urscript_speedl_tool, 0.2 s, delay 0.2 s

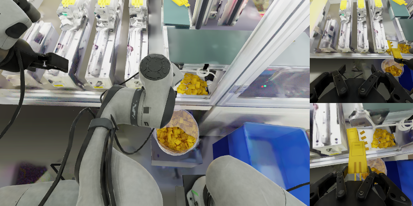R 34 573 346, 9 94 34, 98 -3 -18, 69. L -296 338 295, -2 89 46, 100 3 -1, 88. Camera 719, 2 88 48, 100 -2 0

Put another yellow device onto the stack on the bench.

speedl(in_tool([0.056, -0.006, 0.076, 0.06, 0.23, -0.09]), a=5) # right
rq_move(96) # right
speedl(in_tool([0.000, 0.000, 0.000, 0.00, 0.00, 0.00]), a=5) # left
rq_move(0) # left
